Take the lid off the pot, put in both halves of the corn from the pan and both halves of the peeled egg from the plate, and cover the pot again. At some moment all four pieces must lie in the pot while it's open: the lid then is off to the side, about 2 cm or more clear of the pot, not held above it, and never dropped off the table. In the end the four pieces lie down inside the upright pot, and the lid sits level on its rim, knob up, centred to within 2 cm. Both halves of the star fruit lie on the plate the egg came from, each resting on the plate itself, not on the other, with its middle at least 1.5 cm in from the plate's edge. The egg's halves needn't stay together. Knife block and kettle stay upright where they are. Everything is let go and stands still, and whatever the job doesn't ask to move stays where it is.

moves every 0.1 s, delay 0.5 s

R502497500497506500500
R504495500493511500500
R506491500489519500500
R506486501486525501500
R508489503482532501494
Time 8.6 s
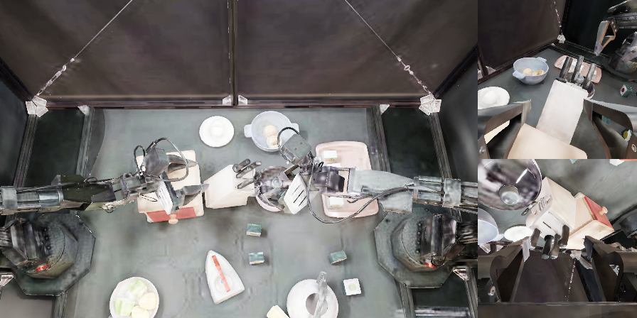C567 R525715324436573524440473425064 L485721332586534537455518587064

R509493505479537501494
R510500508478539500494
R510504511478539500500
R508508513477540500500
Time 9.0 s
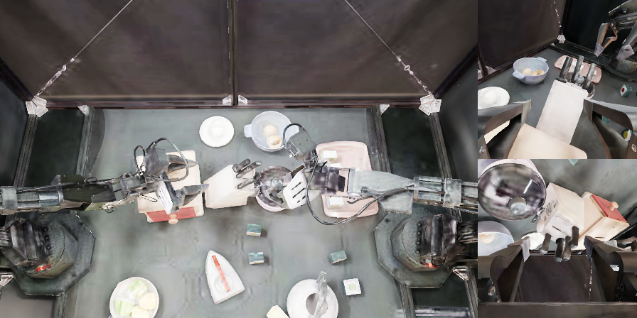C567 R529716325443578527426466442064 L485721332586534537455518587064

R507511515477541500500
R503514514476541499495
R501515512476541500495
R499516510477540500494
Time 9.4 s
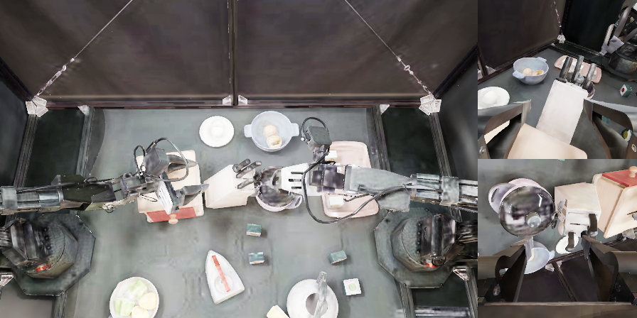C567 R533716326457586529410458493058 L485721332586534537455518587064

R497516507477540500500
R494514505479536500500
R493513503481533501500
R493510502484527501500
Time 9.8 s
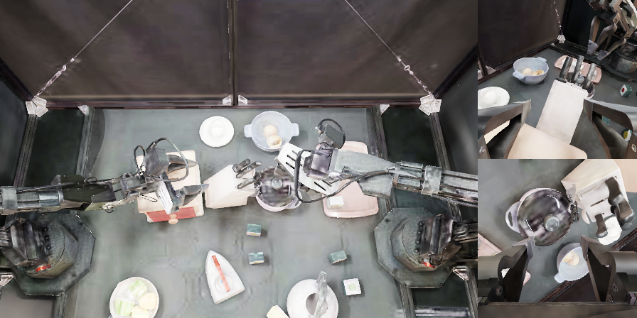C567 R537723330475595518425469558053 L485721332586534537455518587064

R493508501487522501500
R493508500492513501500
R494509500496507501500
R495504500
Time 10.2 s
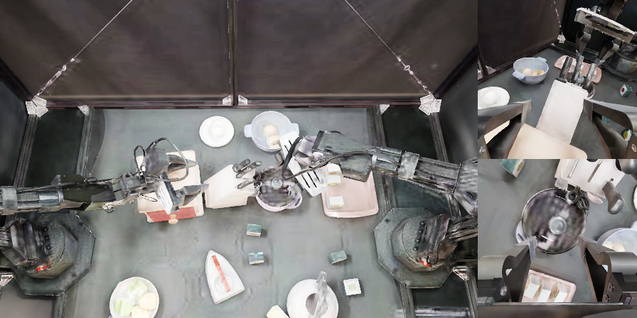C567 R536729332481598504456488589050 L485721332586534537455518587064

R497500499
hold
R499498500
R500498499
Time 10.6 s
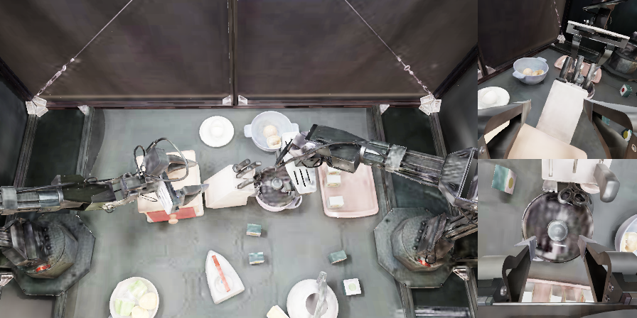C567 R534734332482598495479501598050 L485721332586534537455518587064

R499497500
R499497500
R499497499
R499497499
R499497499
R499497499
R499497499
R499497499
R499506496500499500494
R499514493499498499494
R499518494499498499500
R498517495500499500500
R499510496
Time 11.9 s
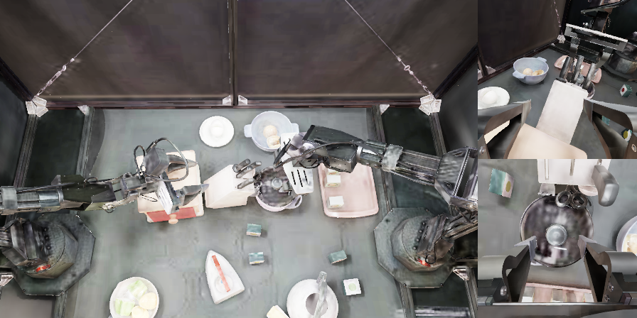C567 R533735332481598495481502598050 L485721332586534537455518587064

R501506496
R501503496500498499460
R501503497500498499460
R502503496499499499470
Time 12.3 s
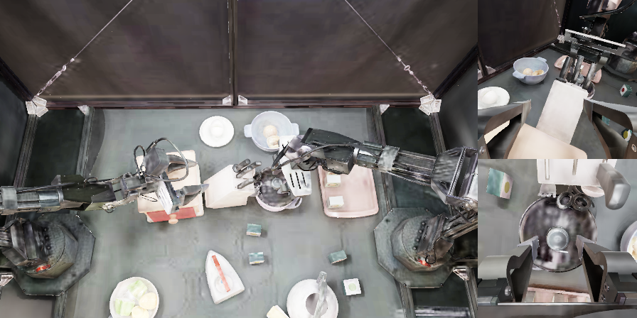C567 R532739331481598494481502598045 L485721332586534537455518587064

R501502496500499499474
R501502497500499500474
R501502497500498500474
R501500496 L499491494492499498500
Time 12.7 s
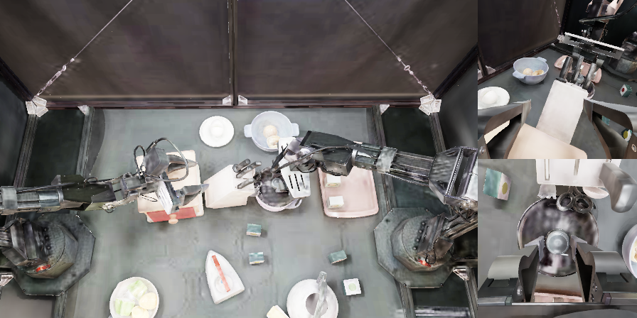C567 R532740331480598495481501598029 L485721332586534537455518587064

R500496497 L498482487484498496500
R500493497 L497477469476499497500
R501490498 L497477454472501499500
R503487497 L493489436468504504492
R505485497 L489498426465505509492
R509484496 L482509422463504515492
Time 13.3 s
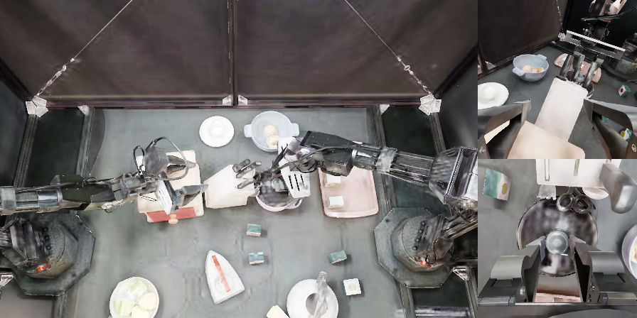C567 R532740331481598495481501598027 L484721331586536537453524585064

R513485494 L476513422462502518500
R518484491501497500490 L469518425464498523494
R521483488501494499490 L464521426467496527500
R522482480502483498490 L459523431473495532494
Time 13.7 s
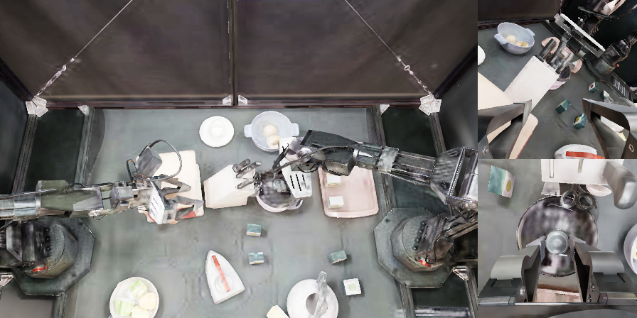C567 R533738330482598494480502598027 L482717314585549522451554569059

R523483474503474497490 L455524437478494535500
R519487462504460497490 L454526447484491538495
R516492454505450496490 L454526456489489540500
R511500448504440495490 L463525468496486540500
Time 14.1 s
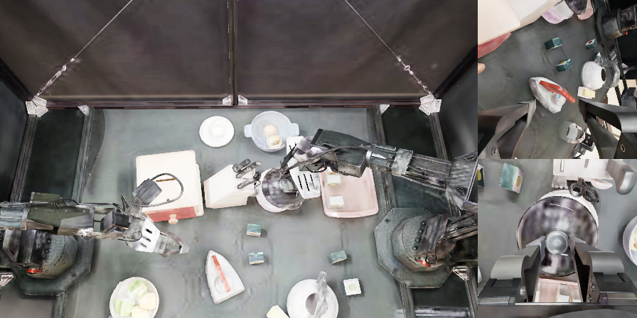C567 R537733328481598494479502598027 L472724286570571493435567536051

R508504447504435495490 L471524475500483540500
R504512456503435496490 L482520484504482535500
R500518466502437496490 L488517489505483531500
R499523477501440495490 L495508494504490518500
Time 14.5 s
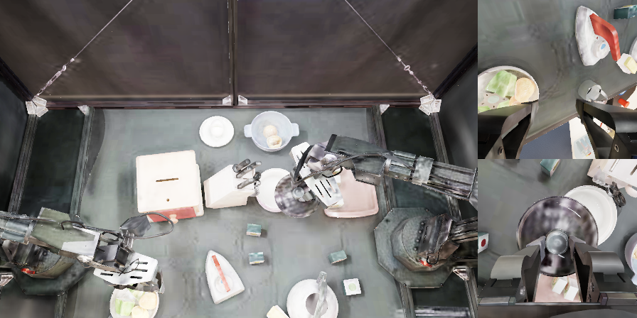C567 R545727319486599492445499583027 L457733265535591477408539510045

R498523482500441495490 L498502497502496508500
R497522487498443496490 L500498498
R496522491497445496490 L501498498
R496521495496449497490 L500498498
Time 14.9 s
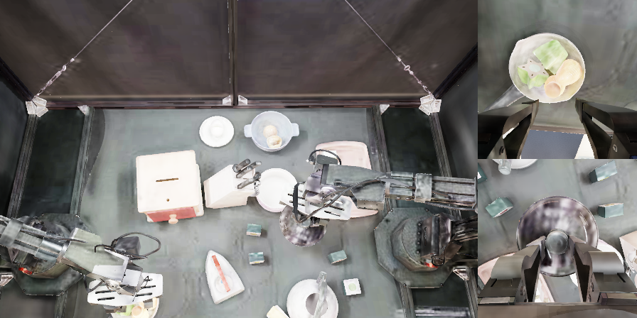C567 R547729304498600490402500517027 L448741256496598479401493487044

R497520496495452497490 L500498498
R498517498495462497490 L500497498
R497514498496470498490 L500497498
R497509499498483500490 L500497498
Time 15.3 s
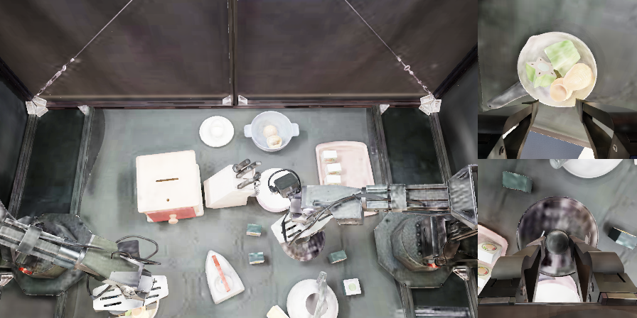C567 R547738299511599492416505445027 L447743256486597480404482481044

R497506498499493501490 L500498499
R497502498 L500497498
R498501498 L500498499
L500497498
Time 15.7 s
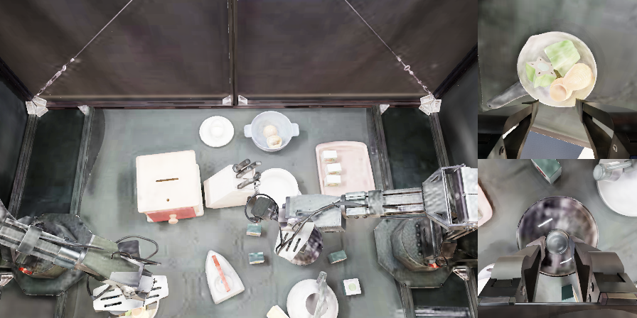C567 R546745299520598494458503409027 L447743256486597480404482481044

L500498498
L500498499
L500498499
L500498498
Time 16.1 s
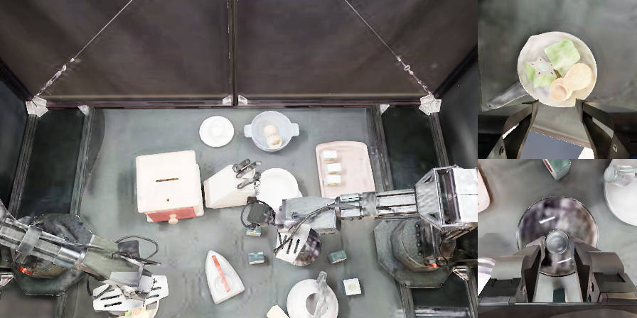C567 R545747299521598495466502406027 L447743256486597480404482481044

L500497498
L500497499
L500498499
L500498498
L500497498
L500497499
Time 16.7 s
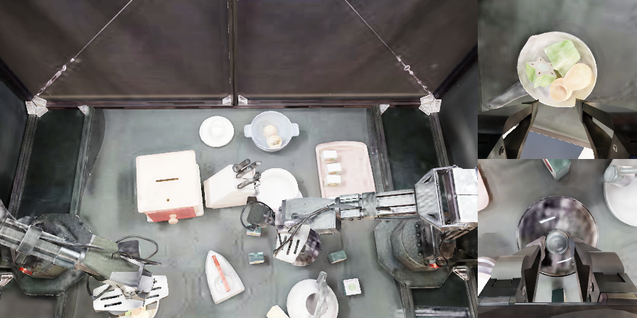C567 R545747299520598495467502406027 L447743256486597480404482480044

L498503498
L495509498500501501500
L493515498
L492517498
L493518497
L494518497
R502508501500500499490 L495515497
R505516500500500498490 L495511497
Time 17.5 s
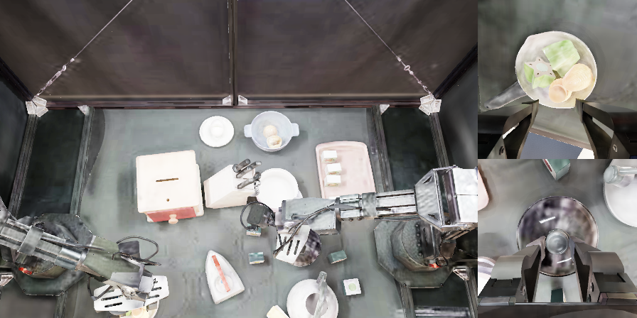C567 R545747299520598495467502405027 L447746255486597480404482480044

R505519501 L496507498
R504518501500500499490 L496503499
R503512500500500500520 L495501500500502501460
R504507501500500499520 L495501500500502501460
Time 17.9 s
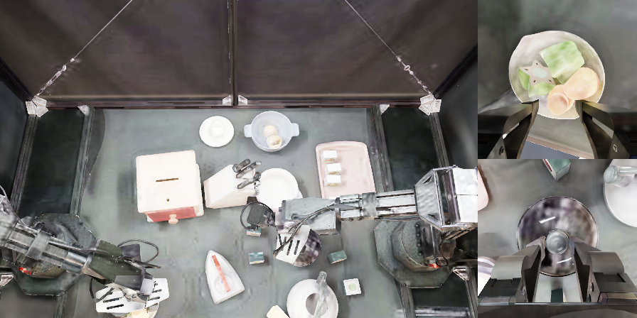C567 R545748299520598495467502405027 L446751255486597480404482480044

R504503500500500499516 L496501499500501501470
R504502500 L496500500500501501471
R504502500 L495501500500501501472
R504502500 L495501500500501501472
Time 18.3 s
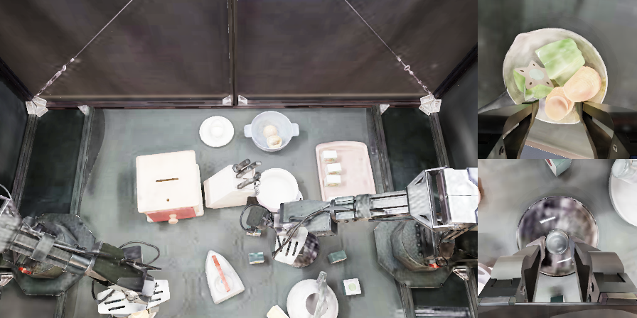C567 R545752299520598495468502405028 L446753254486597480404482480038

R504502500 L496500500
R501493501 L496492499
R497483502500500501500 L497483499500501499490
R497463504 L497466498
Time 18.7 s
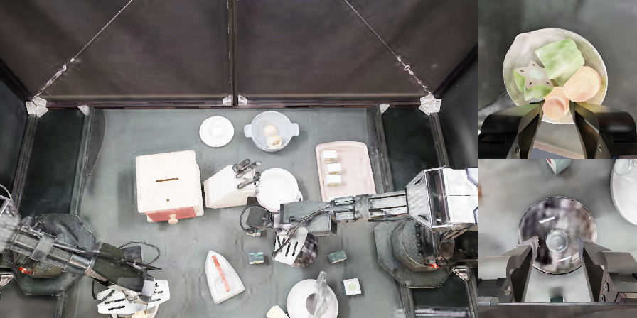C567 R545753299520598495468502405045 L446753254486597480404482481028

R498446506 L498454498
R502432510498494504500 L507445504
R505424513497487505500 L517442511500500500490
R504431533496486507500 L534450524501501497490
R502442550496488508500 L547459534502502493490
R499462569497489510500 L556473540504512491490
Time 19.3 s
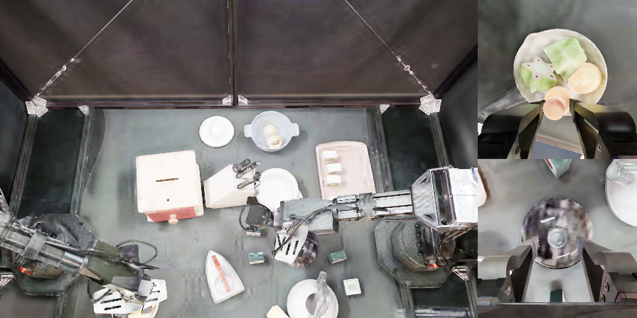C567 R545746299521598495469502405045 L445747254486597480403482481028

R496476576498488511500 L559483542506521491490
R490487578500484511500 L560491542508530493490
R485494578501480511500 L561493543509535493490
R475498575502474510500 L561495543510539495490
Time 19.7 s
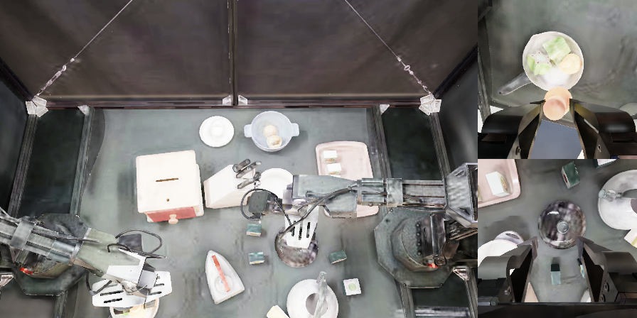C567 R545723306516598493486496401045 L453730259487597481403484483028

R468498573504471511500 L562496544510541497490
R457500567505466510500 L558505542510543500490
R449501561506462510500 L555511540510544501490
R443506555507459509500 L543521532510544502490
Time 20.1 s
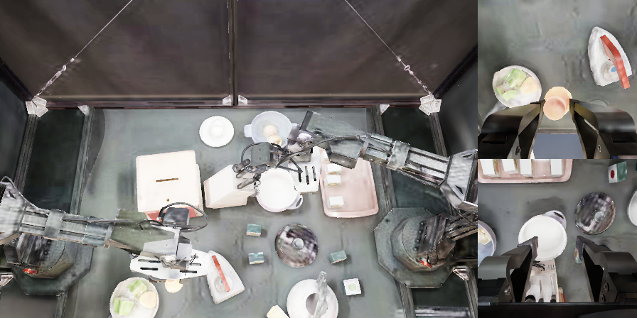C567 R542715332505600493508492401045 L472725273492599489401494513028

R440510551508459508500 L532527525509543503490
R442520545508460507500 L521527516508539504490
R445528541509461506500 L515524510507535504490
R455535531509463506505 L510515506505521502490
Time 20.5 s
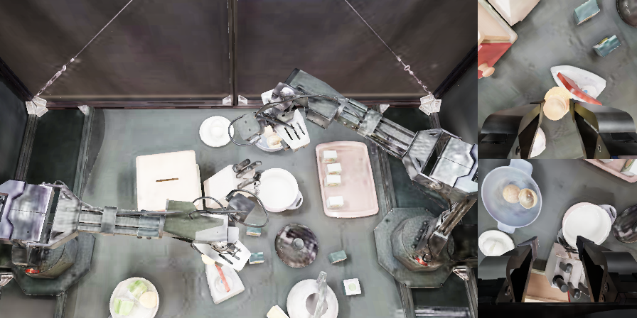C567 R525716358494600497555501416045 L494730290491599505428490568028

R465539524509466506505 L509508501502510499490
R475536516509470505500 L505500500501503498490
R482531512509472505500 L504495500501502497490
R489523507505484503500 L503492501
